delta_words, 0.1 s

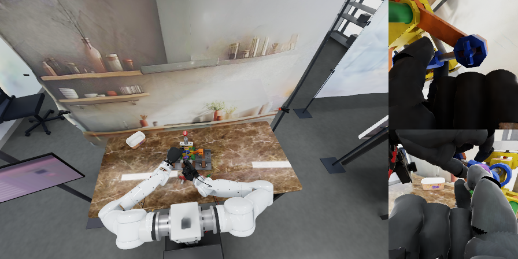R -80 1009 514, -12 -26 96, 74 -67 -9, 9, tips 17 -134 201, 20 -151 184, -24 -127 100, -12 -128 91, 9 -120 81. L -120 1006 596, 41 70 58, 14 -68 72, 14, tips -16 131 200, -10 147 189, -28 125 101, -16 123 93, 2 118 87. Camera 1262, -2 79 62, 100 2 0

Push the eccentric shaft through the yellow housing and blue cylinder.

R down 1 away 7 tipaway 0 close 9t500500500i500500500 L close 14t499501500i500500500m500500500
